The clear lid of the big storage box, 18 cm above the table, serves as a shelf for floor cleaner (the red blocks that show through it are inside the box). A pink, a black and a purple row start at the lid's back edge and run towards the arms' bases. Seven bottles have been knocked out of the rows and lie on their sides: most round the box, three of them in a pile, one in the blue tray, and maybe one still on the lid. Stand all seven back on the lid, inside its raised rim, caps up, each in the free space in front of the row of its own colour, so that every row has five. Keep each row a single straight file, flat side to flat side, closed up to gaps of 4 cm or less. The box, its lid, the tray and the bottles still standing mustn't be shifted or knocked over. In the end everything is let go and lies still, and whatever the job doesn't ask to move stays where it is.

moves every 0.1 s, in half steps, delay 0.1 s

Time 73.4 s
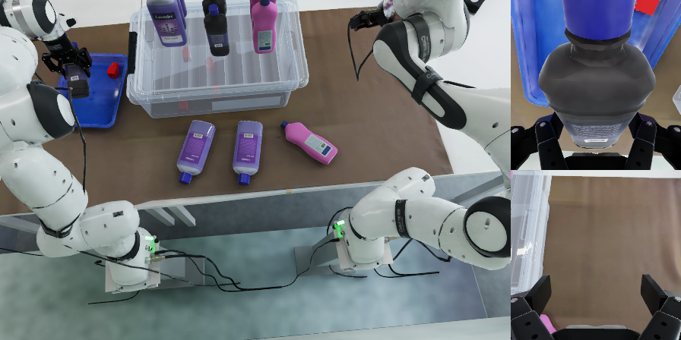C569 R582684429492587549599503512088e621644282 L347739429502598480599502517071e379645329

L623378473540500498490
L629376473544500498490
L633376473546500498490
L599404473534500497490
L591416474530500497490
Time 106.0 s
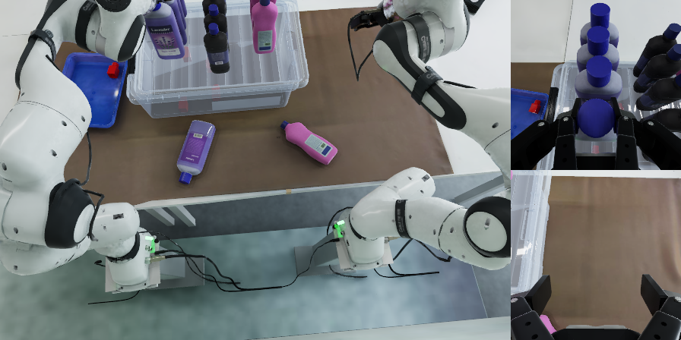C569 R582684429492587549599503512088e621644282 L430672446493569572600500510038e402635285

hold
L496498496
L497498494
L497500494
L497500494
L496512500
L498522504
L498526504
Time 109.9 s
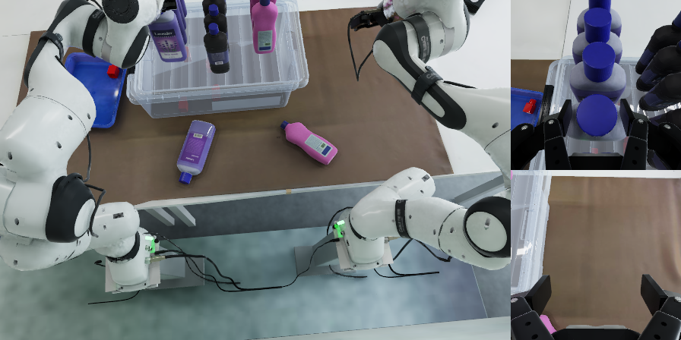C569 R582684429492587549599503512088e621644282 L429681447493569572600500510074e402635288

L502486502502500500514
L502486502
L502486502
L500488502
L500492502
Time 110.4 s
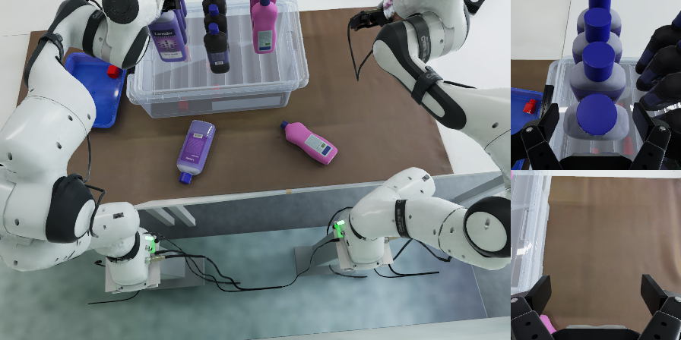C569 R582684429492587549599503512088e621644282 L430680447493569572600500510087e402635287

L500496502
hold
hold
L500482482
L501462460
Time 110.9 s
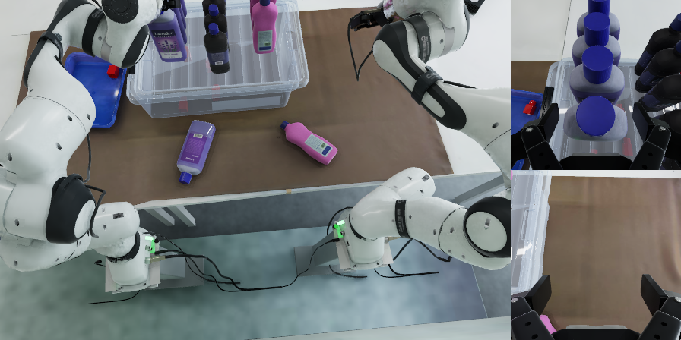C569 R582684429492587549599503512088e621644282 L430679448493568573600499510087e402635286

L510452437496510502500
L519448417493520505500
L536468413491534509500
L546492414489544513500
L557522421489550515500
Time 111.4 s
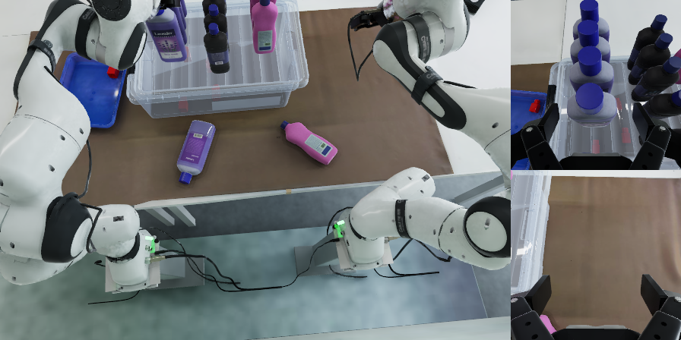C569 R582684429492587549599503512088e621644282 L434669437498569572600504499087e401636278

L565542427487552515500
L570552432487550515500
L572554436489550513500
L572554438489548513500
L572554440489548513500
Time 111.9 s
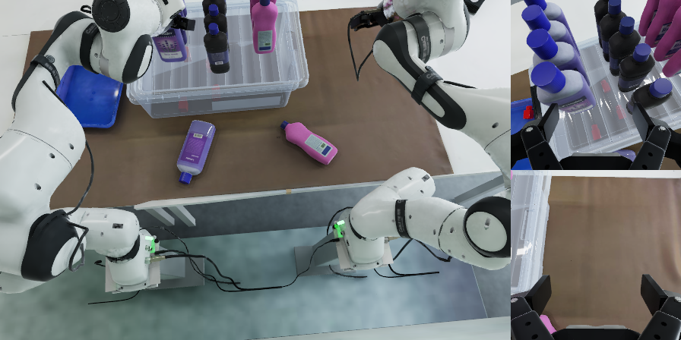C569 R582684429492587549599503512088e621644282 L449676426512574566594514468087e396636274

L570554440489548513500
L571556442489546511500
L571556444489546511500
L573558448489546511500
L574560452489546511500
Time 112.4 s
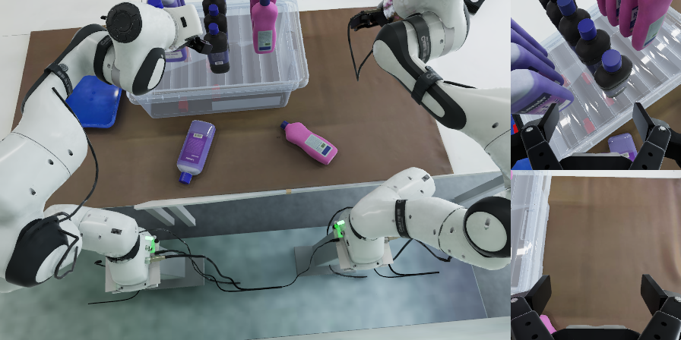C569 R582684429492587549599503512088e621644282 L461683417520578559582520447087e393636274

L578562457489546511500
L582564461489546511500
L584566463487546511500
L585568465487546509500
L585566467487546509500
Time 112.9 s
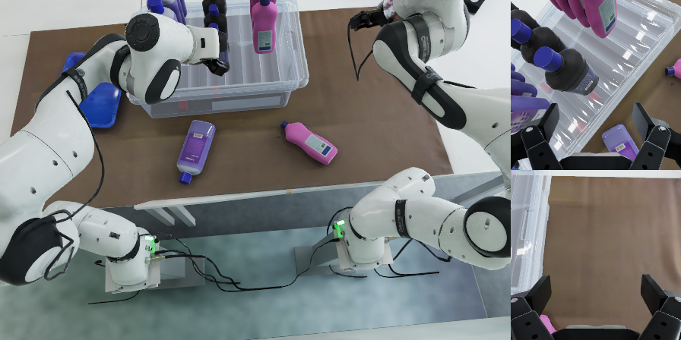C569 R582684429492587549599503512088e621644282 L474692409526583550565524427087e392636277

L587564469487546509500
L589562472487546509500
L591560474487546511500
L592558476487546511500
L596558476487546511500
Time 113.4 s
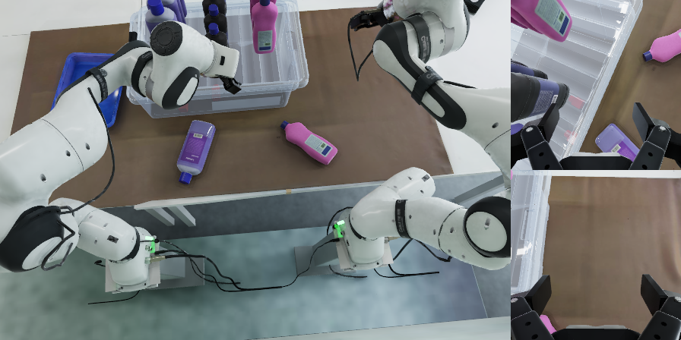C569 R582684429492587549599503512088e621644282 L487702402529587539543525413087e393635284

L598558477487546509500
L599558475485546509500
L599560475485546509500
L601560475485546511500
L601560475487546509500
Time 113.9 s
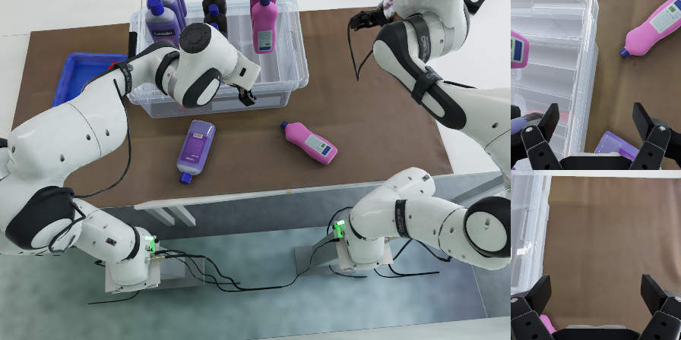C569 R582684429492587549599503512088e621644282 L500712396529592527518523404087e399635294

L601560475487546509500
L601560475487546511500
L599562475487546511500
L598562477487546511500
L596562478489546513500
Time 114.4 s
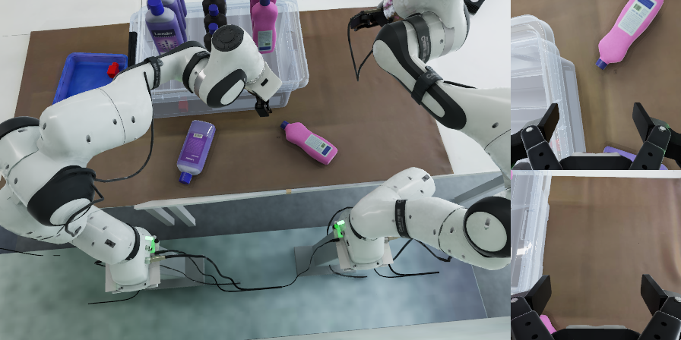C569 R582684429492587549599503512088e621644282 L515721390528595514492517402087e406637305

L590562482491544513500
L571548490493534509500
L565546494493532507500
L557542495495530508500
L553538495495530508500
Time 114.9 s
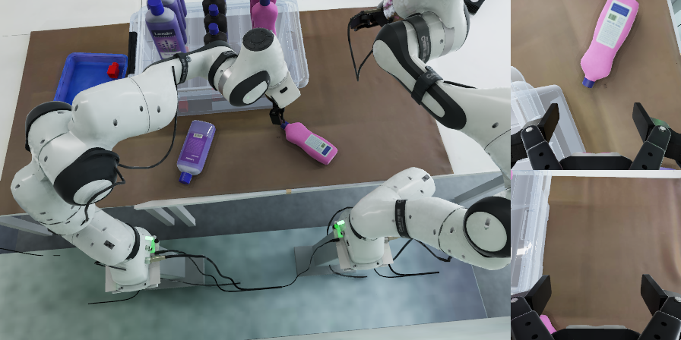C569 R582684429492587549599503512088e621644282 L526729386524597505472511405087e414642315

L547532496495524506500
L542530498495522506500
L536530499497520506500
L534528499497520506500
L532528497498518504500
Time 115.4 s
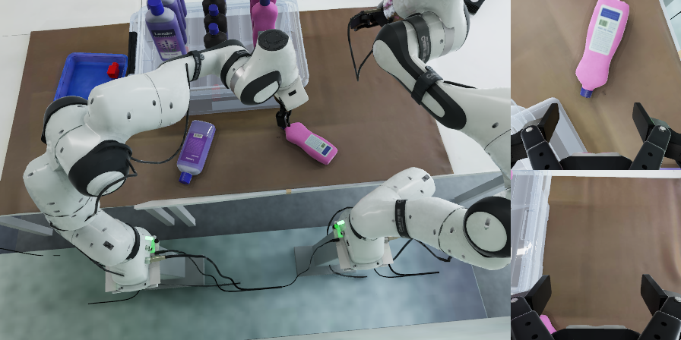C569 R582684429492587549599503512088e621644282 L531732384521598501463509407087e418645319

L532526499496518504500
L530526499496516504500
L530526501498516504500
L526522500498514502500
L522520502498512502500
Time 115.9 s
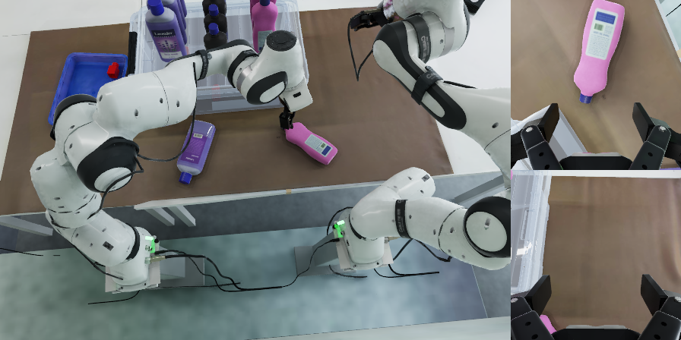C569 R582684429492587549599503512088e621644282 L534734384519598499458507409087e420647322

L516516501498510502500
L514514503500510502500
L514514503500508500500
L514514501500508500500
L514514501498506500500
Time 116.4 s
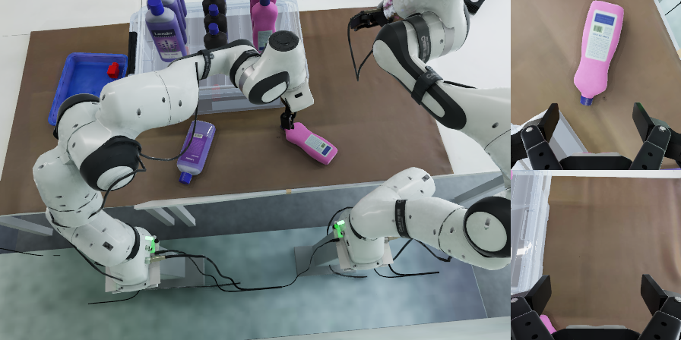C569 R582684429492587549599503512088e621644282 L534735383519598498456507410087e421648323

L510510503
L506506503
hold
hold
L496496500
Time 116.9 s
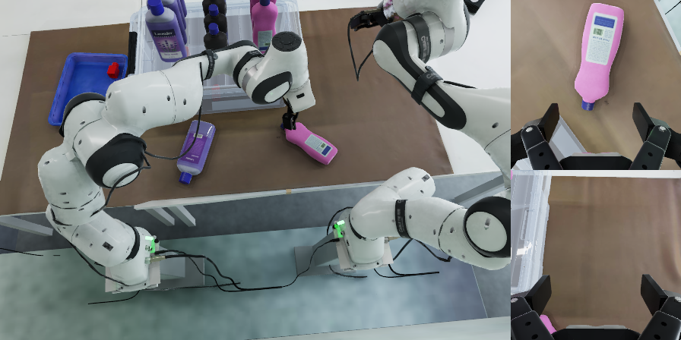C569 R582684429492587549599503512088e621644282 L536737384519598497454506411087e423649324

L496496500
L496498500
L496498498
L496498498
L496498498
L496498500
L496498500
L496498500
L496498500
L496498500
L496498500
L496498500
L496498500
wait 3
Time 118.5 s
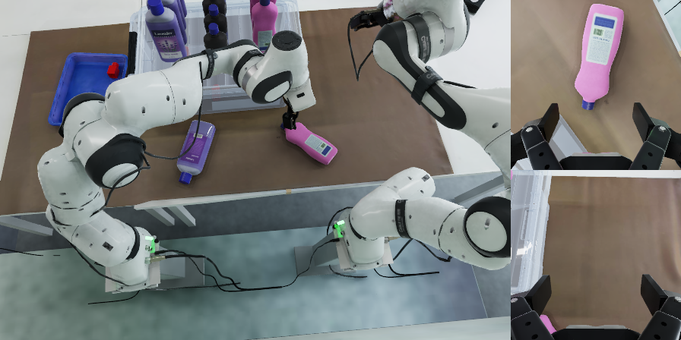C569 R582684429492587549599503512088e621644282 L536736384519598497454506411087e423649324

L496502500
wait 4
L510508495500504502500
L523516492500508502500
L541532486497516506500
L562548481495522506500
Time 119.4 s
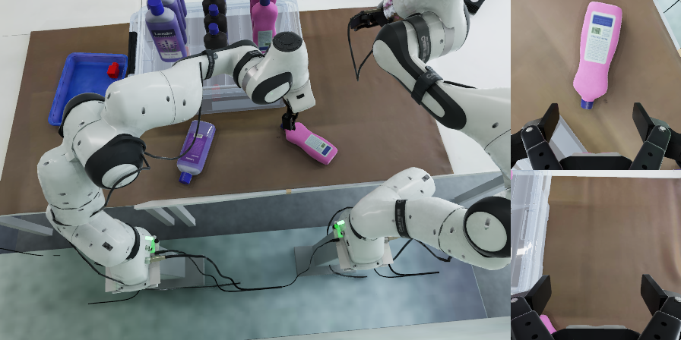C569 R582684429492587549599503512088e621644282 L536737382517599497453506412087e424650325

L578564483493526507500
L587576490493528505500
L583586497492524505500
L572592502492520503500
L558596507494514499500
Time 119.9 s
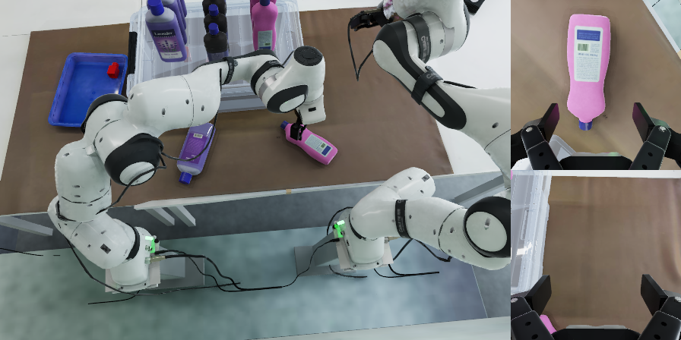C569 R582684429492587549599503512088e621644282 L544749377510599493440501420087e431657329

L543598510496508498500
L537592511496506496500
L533582511498504496500
L531570511
L529560511
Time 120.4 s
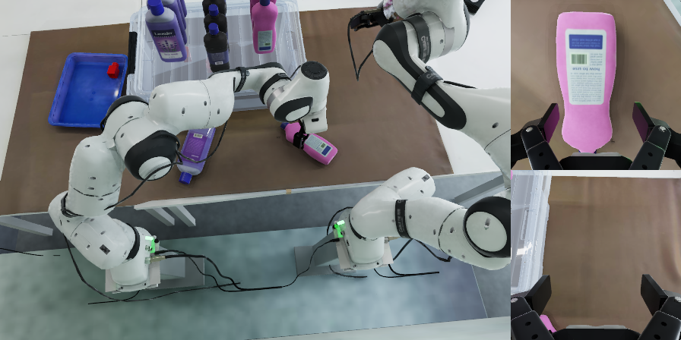C569 R582684429492587549599503512088e621644282 L547764377508599491438498422087e437664333

L529552511
L527542510
L525538510
L523534510
L521538508
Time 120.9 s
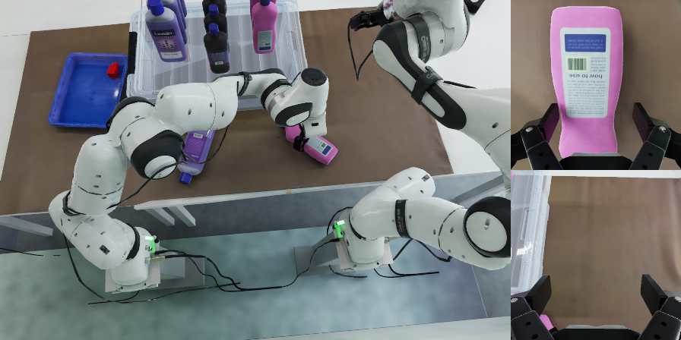C569 R582684429492587549599503512088e621644282 L548769377509599492438499422087e438667334

L522542506
L522548506
L522552504
L520548502
L518544502
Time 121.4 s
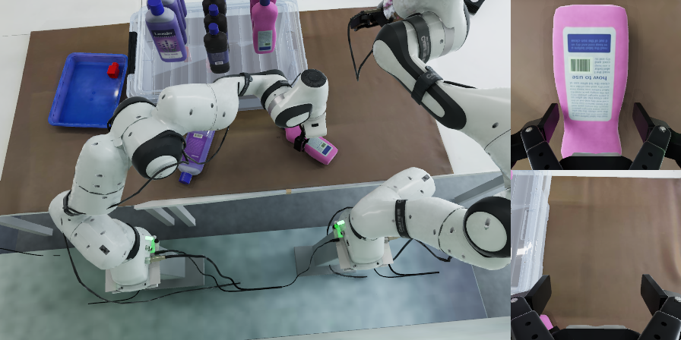C569 R582684429492587549599503512088e621644282 L548771377510599492438500422087e439668335

L518536502
L518526506
L518516506
L517508508
L513498507
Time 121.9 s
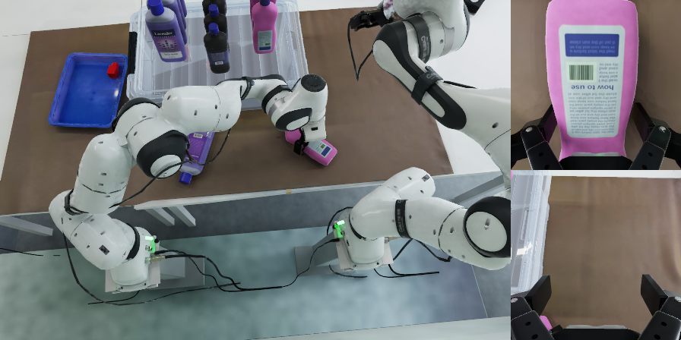C569 R582684429492587549599503512088e621644282 L549776377510599491438499422087e440670336

L509494507
L506494505
L500496502
hold
hold
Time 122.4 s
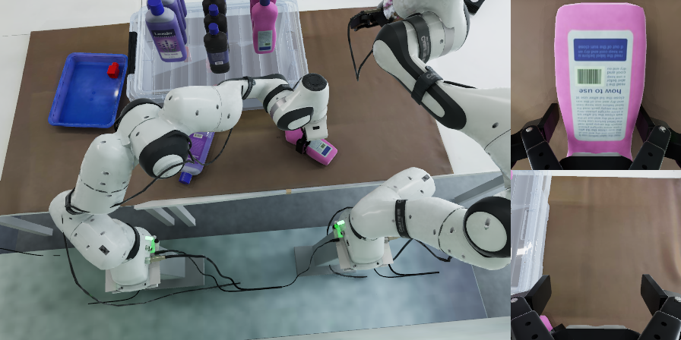C569 R582684429492587549599503512088e621644282 L551776378511599491437500422087e441671336

hold
L498498500500500500460
L498498500500500500460
L498498500500500500460
L498498500498500500460
L498498500498500500460
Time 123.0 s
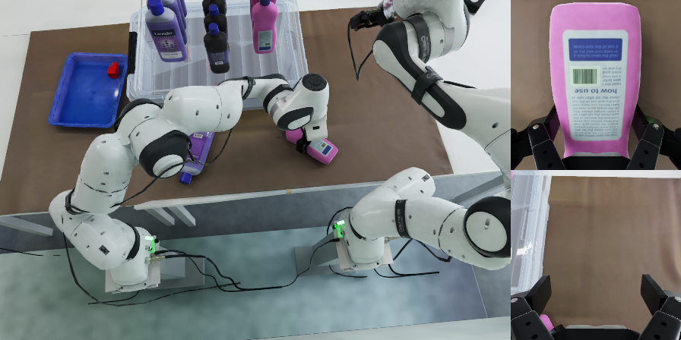C569 R582684429492587549599503512088e621644282 L551776378511599491437500422080e441671336

L498498500498500500460
hold
hold
hold
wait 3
L500498496
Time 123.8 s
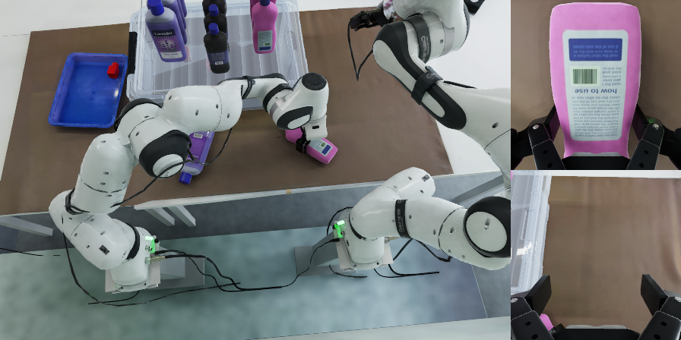C569 R582684429492587549599503512088e621644282 L550776378510599491437500422080e440671336

L503498494
L503498494
L503498494
L503498494
L504498496
L504498496
L504498496
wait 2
L502470500
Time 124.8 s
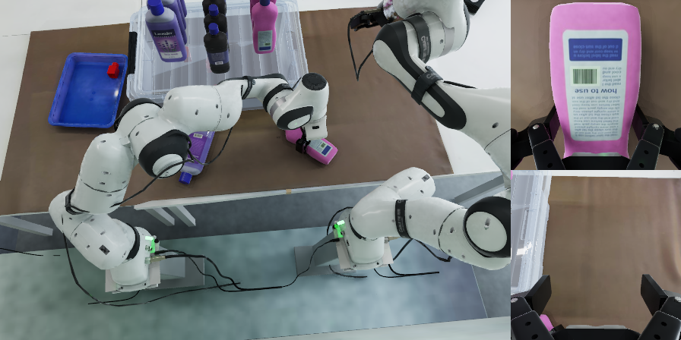C569 R582684429492587549599503512088e621644282 L550776377510599490437499422080e440670336

L502442500
L494400503512504505490
L485366509521508510490
L471354513535514517490
L458356518546518522490
L450368524554518527490
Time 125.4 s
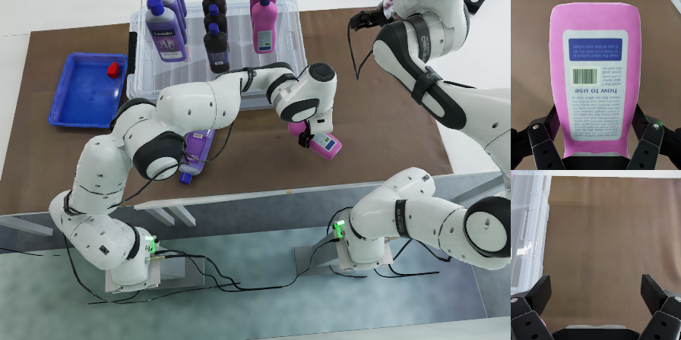C569 R582684429492587549599503512088e621644282 L550758378506600498432502427080e439666332

L445382531556516527490
L440392543558516527490
L437396553558514525490
L432398560558514525490
L428398566558514525490
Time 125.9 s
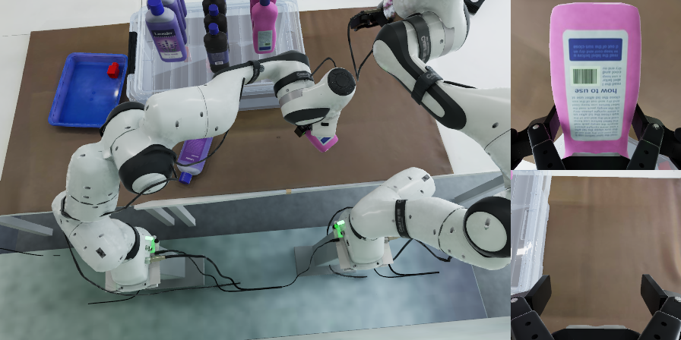C569 R582684429492587549599503512088e621644282 L544740383493596526422511439080e437658324

L424396568558516525490
L424396570558518525490
L421394571558520527490
L421394571556520527490
L421392571556522527490
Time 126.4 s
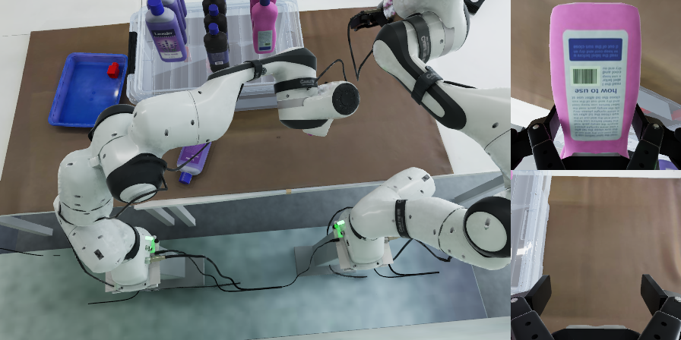C569 R582684429492587549599503512088e621644282 L536725394485583554414516452080e434653318

L421392571556522527490
L421394571556522527490
L424396570556524527490
L428400570556524527490
L432404568556526527490
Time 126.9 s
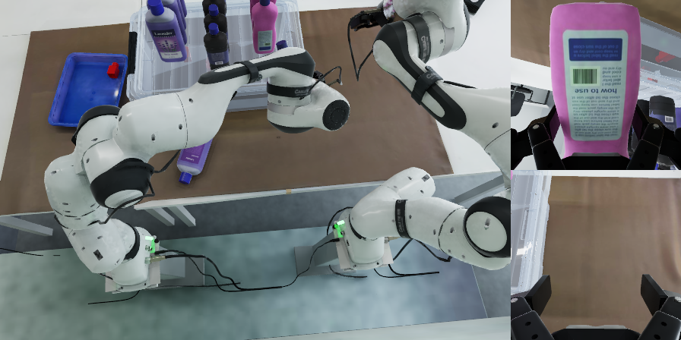C569 R582684429492587549599503512088e621644282 L526710408481561577407513466080e428648315

L434410568554526527490
L436416567554528525490
L438428567552528525490
L438436567552526523490
L440452569546524520490
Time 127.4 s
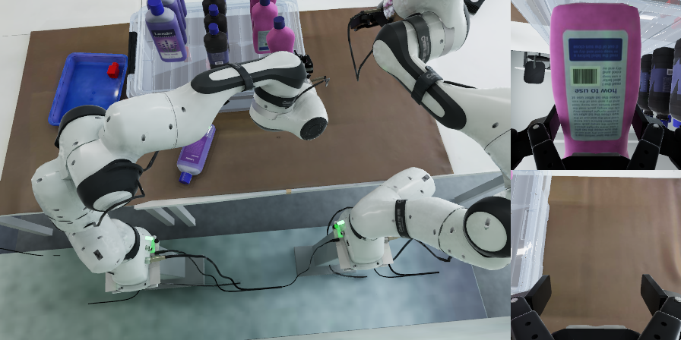C569 R582684429492587549599503512088e621644282 L518699422484532593402504482080e424645313

L444466569541522516490
L456474548529518509490
L466488539520512504490
L475494530512510501490
L484498527510510499490
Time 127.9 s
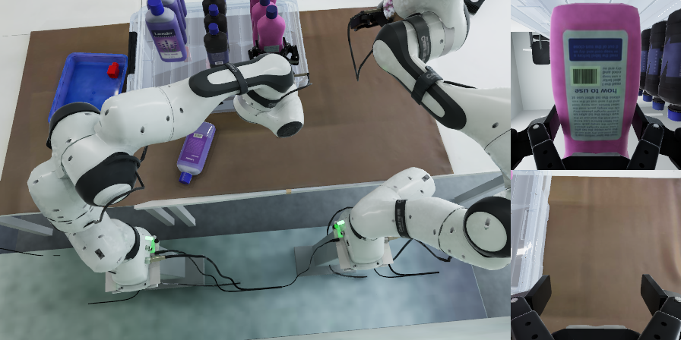C569 R582684429492587549599503512088e621644282 L511699434488518598401499488080e421645315

L490500525510510499490
L492504523510508499490
L496506520510508499490
L499504516510508499490
L501502516510508499490
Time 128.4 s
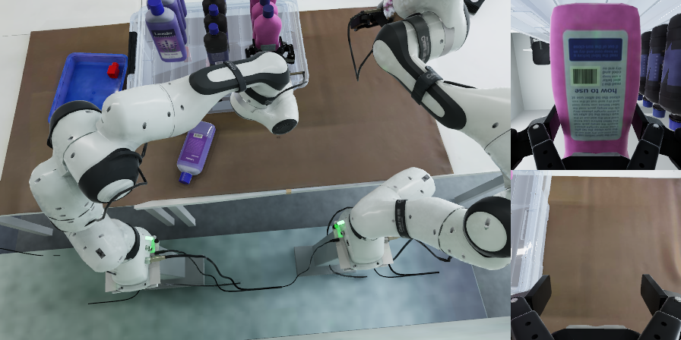C569 R582684429492587549599503512088e621644282 L509703437489518598401498489080e422645317

L501496514508508499490
L501494516508508497490
L503494516510508497490
L503490514510508497490
L503488512510508499490
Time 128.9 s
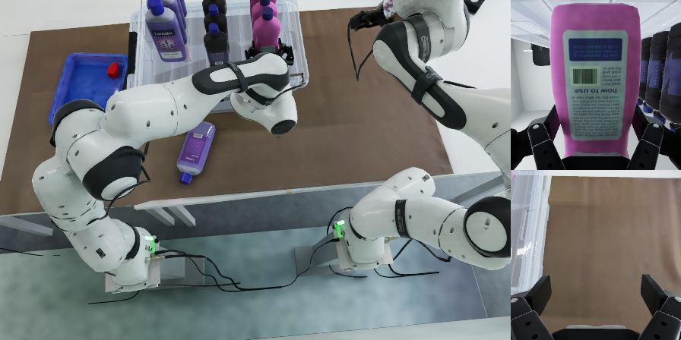C569 R582684429492587549599503512088e621644282 L509706438489518598401498489080e422646318

L503484510510508499490
L503480508510508499490
L503478508510508497490
L503478508510508497490
L501482506508506499490
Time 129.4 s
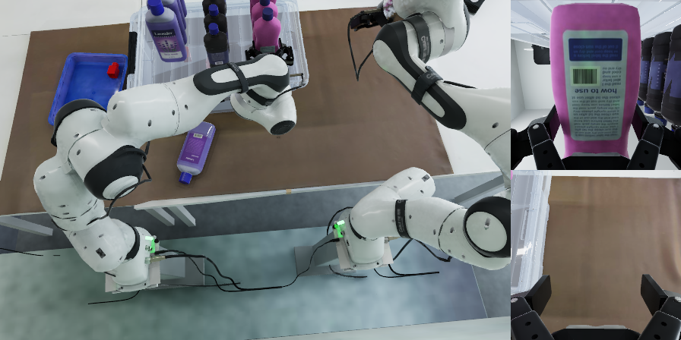C569 R582684429492587549599503512088e621644282 L509706439490516598400499490080e423646318

L500486502504504500490
L500490496
L501492492
L501492492
L499492494
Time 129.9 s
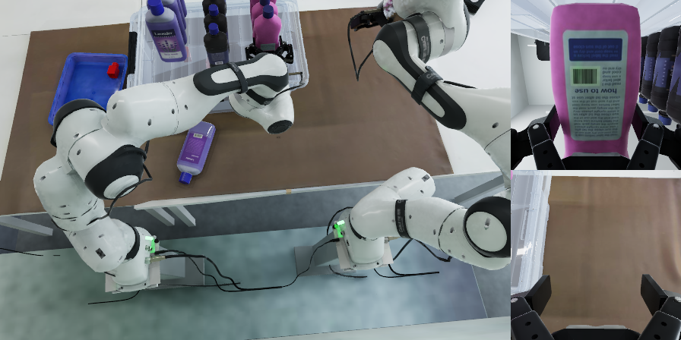C569 R582684429492587549599503512088e621644282 L510705440492514599400499492080e423646318

L494494495
L492496497
L492500497
L494504497
L496504498
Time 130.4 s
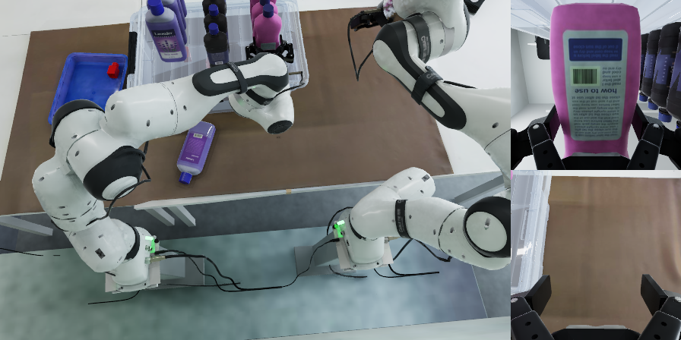C569 R582684429492587549599503512088e621644282 L509703440492514599400500492080e422646317

L498504498
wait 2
L501504508
L503510514502500502490
L503518514
L503524514
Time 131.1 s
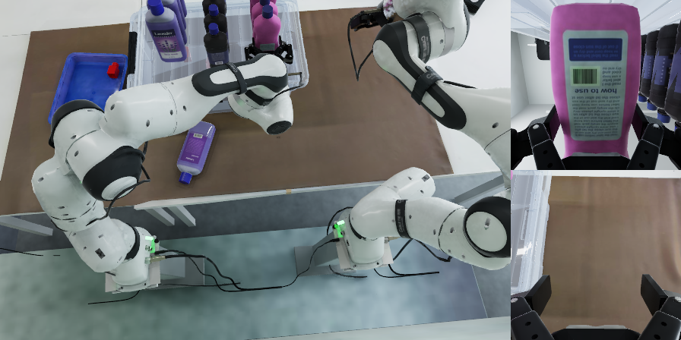C569 R582684429492587549599503512088e621644282 L509704440492514599400499492080e422646317

L505524512
L507526513
L509526513
L511528513
L511528513
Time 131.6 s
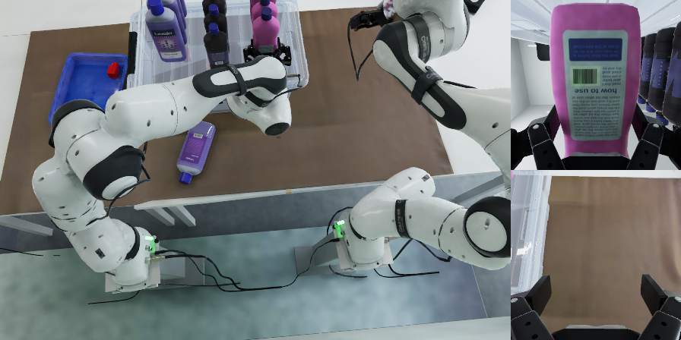C569 R582684429492587549599503512088e621644282 L508706440492514599400498492080e422646317

L511526513
L511524513
L511520513
L509518513
L509518513
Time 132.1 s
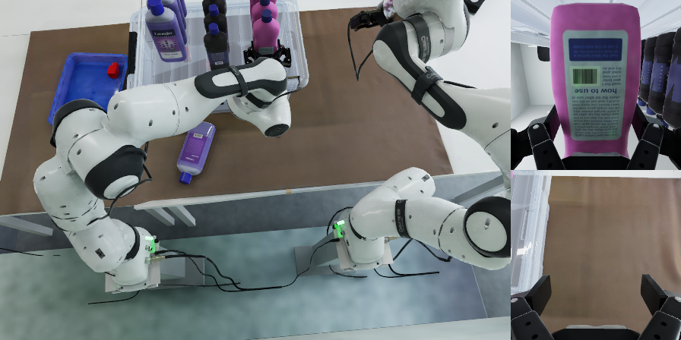C569 R582684429492587549599503512088e621644282 L508708440492514599400498493080e423646318

L509518513
L509518513
L509518513
L507518511
L507518509
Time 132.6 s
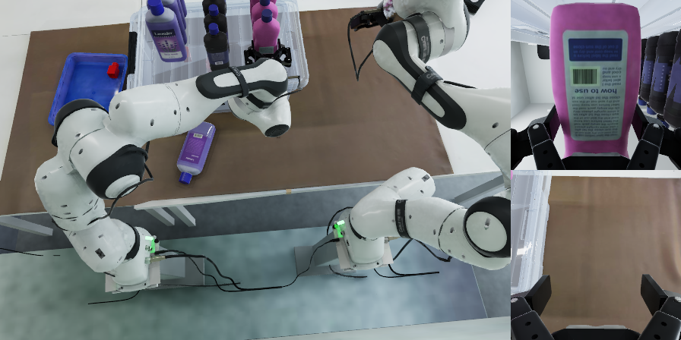C569 R582684429492587549599503512088e621644282 L508708441492512599400499492080e423647318

L508518505
L506518503
L506518499
L506518499
L506518497
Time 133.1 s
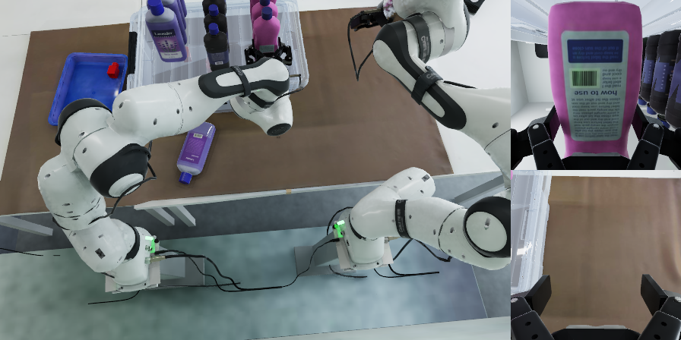C569 R582684429492587549599503512088e621644282 L509708442491511599400498491080e424648319

L506518497496502500514
L506518497496502500507
L506518497496502500507
L506518497
L504508496
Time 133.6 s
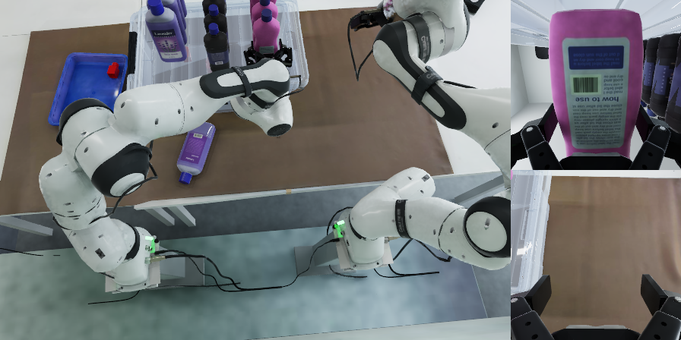C569 R582684429492587549599503512088e621644282 L509710442491512599400498491087e425648320

L502496496
L500490496
L500490496
L498492496
L496492496
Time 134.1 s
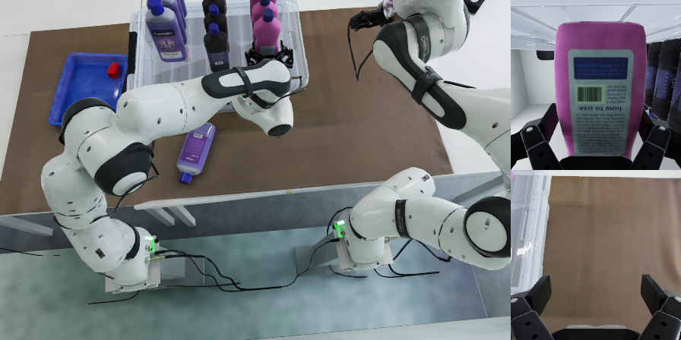C569 R582684429492587549599503512088e621644282 L510711442492513599400499492087e425648320

L494494495
L496470482
L497444470
L493432447498492496500
L486430429497484494500
